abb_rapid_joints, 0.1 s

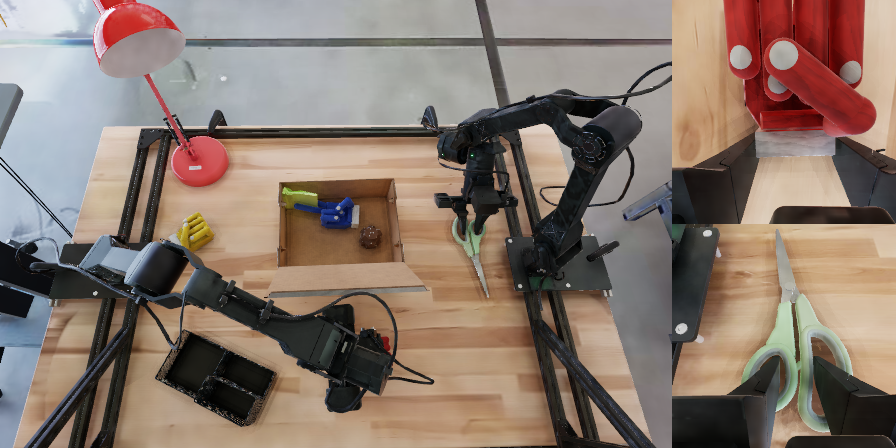R joints -55 107 50 -67 -22 -152, 87 -321 21, -65 -1 -76, 0 100 -1, 24. L joints -24 140 115 -52 -7 -25, -191 -27 14, 2 -25 -97, -100 -4 -1, 49. Camera -253 8 834, 40 -2 -92, -2 -100 1
T_ROB_R: MoveAbsJ [-55.1,107.4,49.8,-67.3,-21.7,-151.8], vmax, fine, tool0;
T_ROB_R: g_MoveTo 24.2;
T_ROB_L: MoveAbsJ [-23.8,140.1,114.6,-51.5,-7.1,-25.2], vmax, fine, tool0;
T_ROB_L: g_MoveTo 48.6;

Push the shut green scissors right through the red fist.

T_ROB_R: MoveAbsJ [-55.1,107.4,49.8,-67.5,-21.7,-151.8], vmax, fine, tool0;
T_ROB_R: g_MoveTo 0.0;
T_ROB_L: g_MoveTo 5.3;
